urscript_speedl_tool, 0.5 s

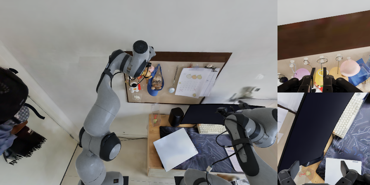R 571 704 416, -1 87 49, 42 45 -79, 90. L 20 464 741, 5 72 69, 98 11 -18, 20. Camera 1153, -1 71 70, 100 2 0

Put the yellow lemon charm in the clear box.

speedl(in_tool([0.000, 0.000, 0.000, 0.00, 0.00, 0.00]), a=5) # right
rq_move(0) # right
speedl(in_tool([0.000, 0.000, 0.017, 0.01, 0.00, 0.00]), a=5) # left
rq_move(198) # left
